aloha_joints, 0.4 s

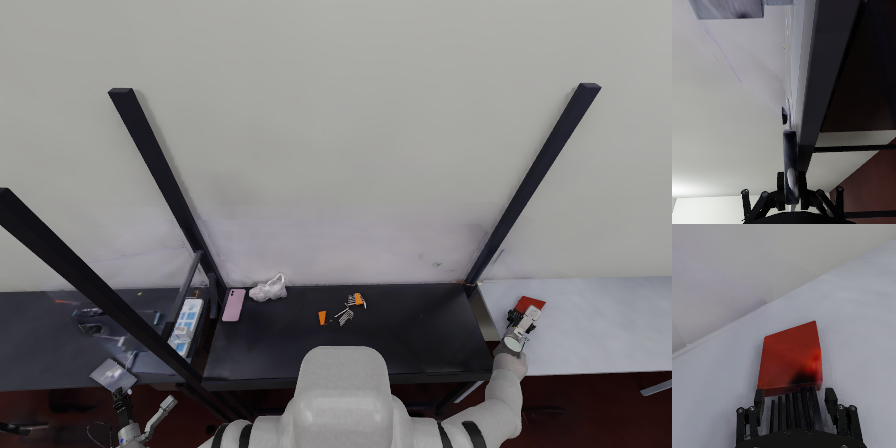R joints 25 44 -19 -27 62 -10 -8, 478 -771 19, 66 -68 -33, -72 -70 0, 65. L joints 26 47 -4 -34 24 -19 50, 207 785 7, 80 59 0, 0 0 -100, 13. Camera -83 18 1174, 69 0 -72, 0 -100 0
[0.454, 0.813, -0.067, -0.597, 0.423, -0.339, 0.876, 0.19, 0.440, 0.762, -0.339, -0.471, 1.080, -0.168, -0.146, 0.92]

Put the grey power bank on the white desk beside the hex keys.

[0.455, 0.813, -0.067, -0.599, 0.423, -0.338, 0.876, 0.00, 0.436, 0.758, -0.340, -0.473, 1.082, -0.165, -0.149, 0.99]
